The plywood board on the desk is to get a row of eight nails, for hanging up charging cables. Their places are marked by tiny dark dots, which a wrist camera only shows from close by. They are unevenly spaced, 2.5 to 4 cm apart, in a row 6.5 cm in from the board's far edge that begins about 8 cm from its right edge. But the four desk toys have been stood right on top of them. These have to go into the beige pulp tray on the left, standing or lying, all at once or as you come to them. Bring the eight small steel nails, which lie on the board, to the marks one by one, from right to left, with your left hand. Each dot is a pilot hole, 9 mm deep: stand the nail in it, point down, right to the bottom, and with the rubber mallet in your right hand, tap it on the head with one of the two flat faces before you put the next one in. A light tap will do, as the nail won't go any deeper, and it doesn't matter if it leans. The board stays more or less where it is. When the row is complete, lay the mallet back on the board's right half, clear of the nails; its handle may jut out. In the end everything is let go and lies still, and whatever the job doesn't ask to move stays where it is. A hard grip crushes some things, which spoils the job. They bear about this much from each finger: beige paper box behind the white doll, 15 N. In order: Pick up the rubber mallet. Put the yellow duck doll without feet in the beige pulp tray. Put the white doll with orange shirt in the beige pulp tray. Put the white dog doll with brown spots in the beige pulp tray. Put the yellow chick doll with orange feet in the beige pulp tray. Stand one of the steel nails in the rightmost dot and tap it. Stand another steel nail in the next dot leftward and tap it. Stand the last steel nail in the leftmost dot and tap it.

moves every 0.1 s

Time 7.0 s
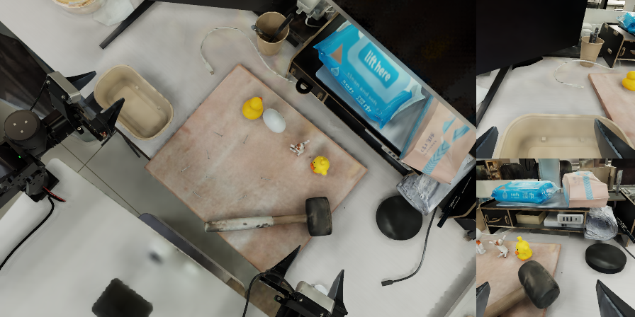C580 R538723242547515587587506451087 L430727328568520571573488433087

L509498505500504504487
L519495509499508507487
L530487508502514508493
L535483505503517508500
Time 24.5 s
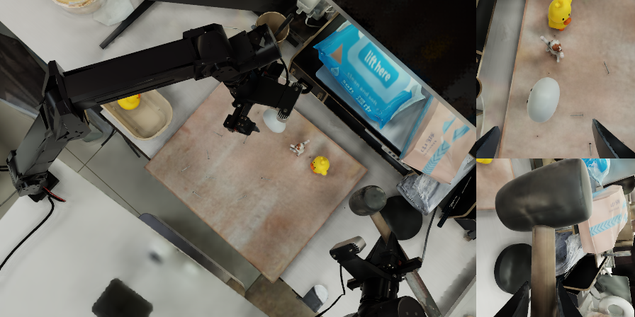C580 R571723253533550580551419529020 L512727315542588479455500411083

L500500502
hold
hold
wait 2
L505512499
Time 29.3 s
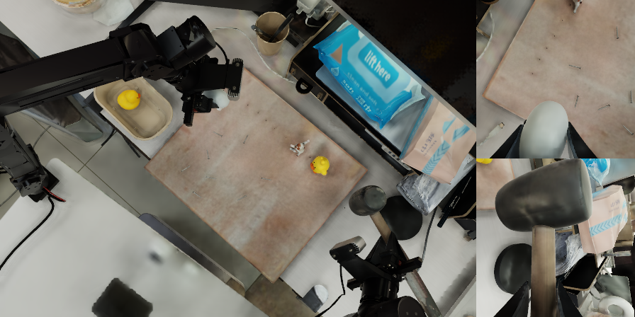C580 R571723253533550580551419529020 L487725321546588493486499401037

L478503511502490500490
L472504512501489500490
L464504515501486500490
L477502512502490500490
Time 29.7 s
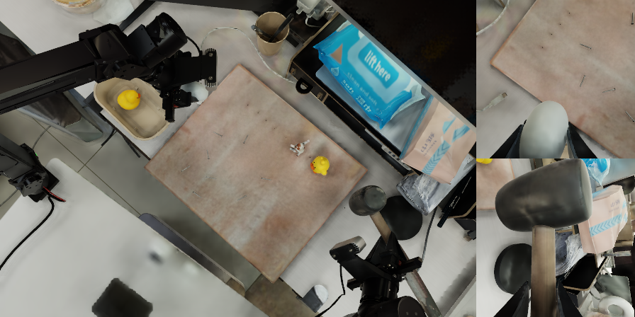C580 R571723253533550580551419529020 L474726325547588500502499400037

L478503510502491500490
L471504512501489501490
L464504515501486501490
L476503511501490501490
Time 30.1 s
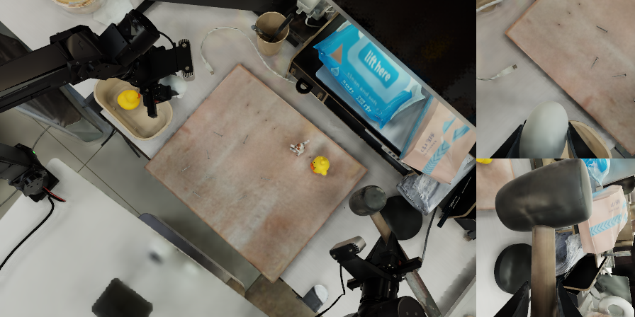C580 R571723253533550580551419529020 L464726328547588507515500401037

L476504510501490501490
L470505512501489501490
L463505515501486501490
L476504511501491501490
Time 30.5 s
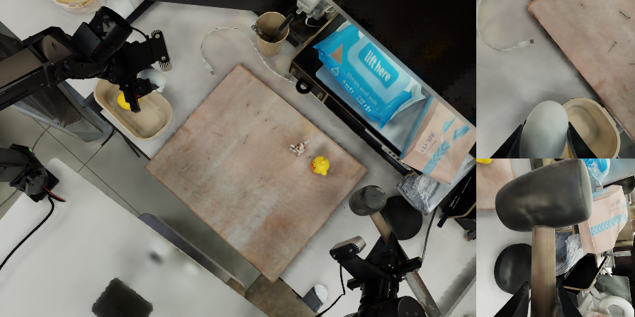C580 R571723253533550580551419529020 L452727332546588513529500404037

L476504510501491501490
L469505511501489502490
L463506513500486502490
L474505509500491502490
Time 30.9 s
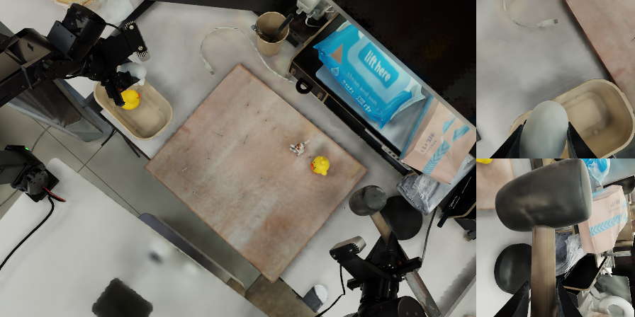C580 R571723253533550580551419529020 L443727335544588519541500409037

L475511507500491502490
L471516507500488501490
L467518509500486501490
L478524507501484501490
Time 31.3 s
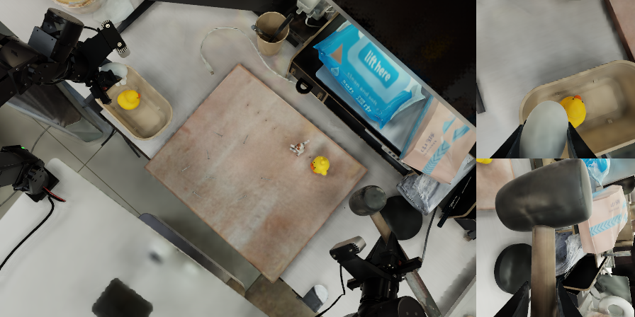C580 R571723253533550580551419529020 L432732337540589524553499416037

L488532503501482500490
L495530502501482500490
L500523503502484500490
L501511504502490500490
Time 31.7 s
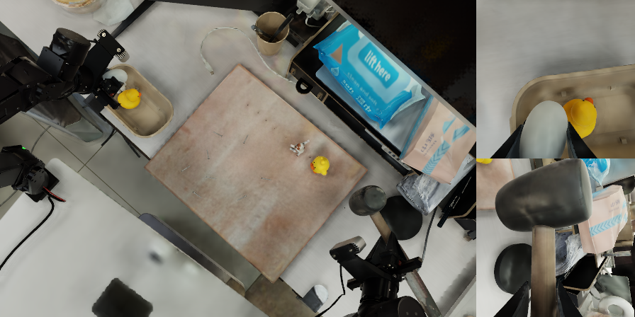C580 R571723253533550580551419529020 L429741337535588533569500428037

L498507502500495501490
L496507499499498503524
L496507499499499503524
L496507499499499503520
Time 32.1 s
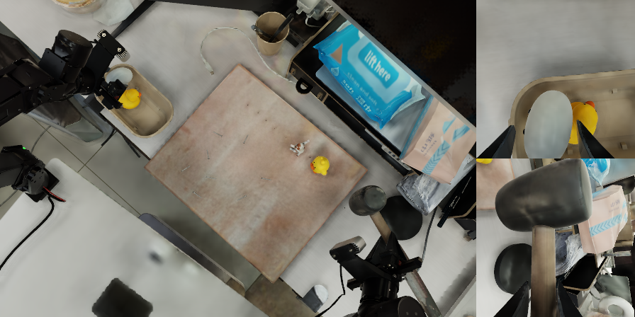C580 R571723253533550580551419529020 L430742337534588534571499430055

L497505500
L496495500
L496485500
L495467498
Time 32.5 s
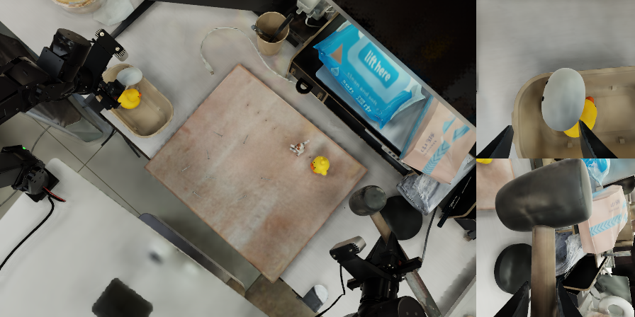C580 R571723253533550580551419529020 L429739336533588534572500431059

L495456496
L495471496
L496492496
L497502498
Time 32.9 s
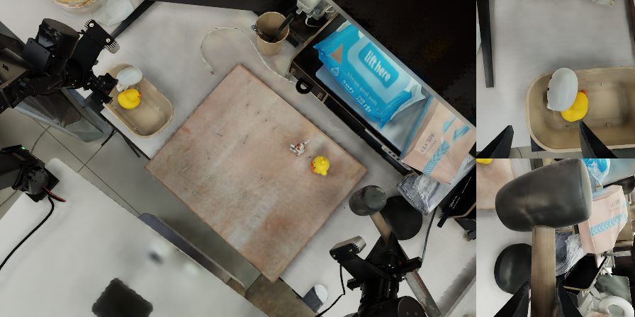C580 R571723253533550580551419529020 L427730336533588534572500431059

hold
hold
hold
L513492496500505500506
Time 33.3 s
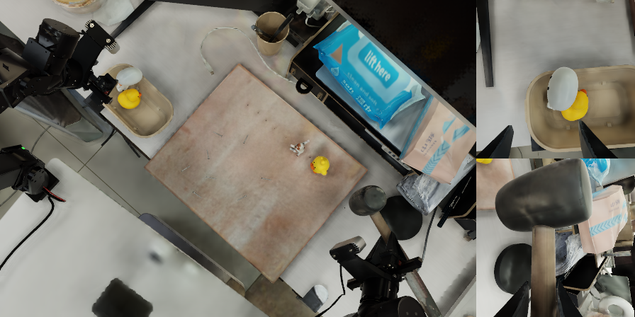C580 R571723253533550580551419529020 L427730336532588534572500431059

L525484491500509500506
L534487488500512499500
L534495487500513500500
L534499487500513500500
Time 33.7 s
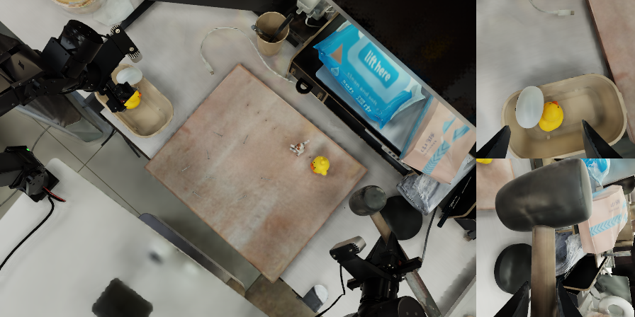C580 R571723253533550580551419529020 L440726331537589527558500419064

L536498489501512499500
L538499489501512499500
L538500489501513499500
L537499489501513499500
